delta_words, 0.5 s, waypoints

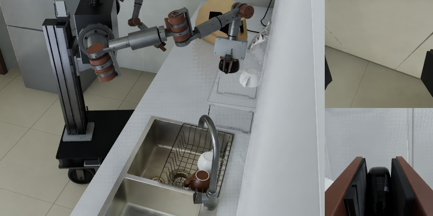R 311 893 1415, -9 97 -24, -94 0 35, 17. L 12 1254 2289, 69 73 2, 3 0 -100, 72. Base. Head -49 40. Camera 1136, 0 63 78, 100 0 0

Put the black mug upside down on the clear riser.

R left 2 down 2 away 3 tipnear 1 cw 1 close 17 L right 0 B500500500 E501500
